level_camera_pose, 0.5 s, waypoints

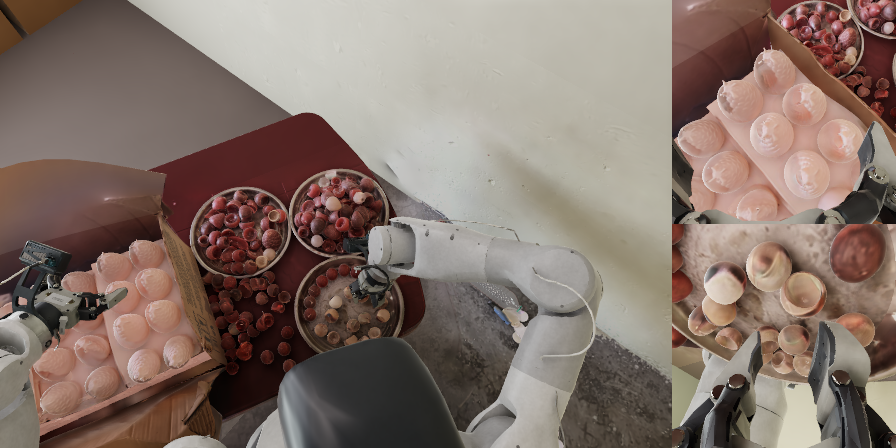R 55 1115 319, -25 95 -17, 94 28 18, 36. L -448 827 278, 24 58 78, 95 2 -30, 126. Camera 1169, -1 91 42, 100 1 0
R514779330475595483594528518036 L388707320524558578595502470126

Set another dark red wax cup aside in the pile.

R472773322480598491592516464035
